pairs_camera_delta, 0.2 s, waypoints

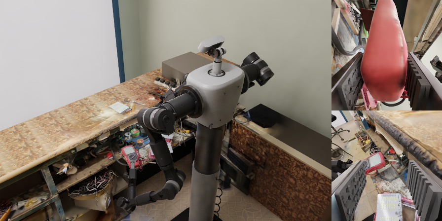R -55 -22 1960, -80 60 9, -19 -39 90, 38. L -217 366 1901, -7 -69 72, 14 -72 -68, 34. Camera 1458, 0 -83 -56

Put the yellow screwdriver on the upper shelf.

R: position x=+81 y=+62 z=+38 rotation rx=-1.0 ry=-6.4 rz=-6.0 grip=+1 | L: position x=-22 y=-39 z=-75 rotation rx=-1.1 ry=-0.1 rz=+0.1 grip=-34
